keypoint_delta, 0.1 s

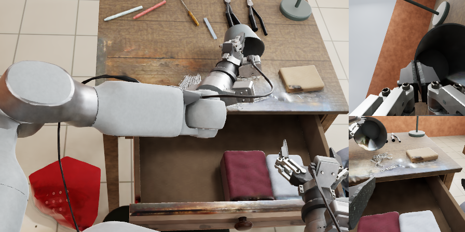R 361 734 466, 13 24 96, 99 -2 -13, 100. L 241 712 767, 36 10 93, 36 90 -24, 3. Camera 1005, 8 81 58, 100 -10 0

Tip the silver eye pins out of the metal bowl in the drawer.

R500500500500499500500499500 L491481479497523496498534498
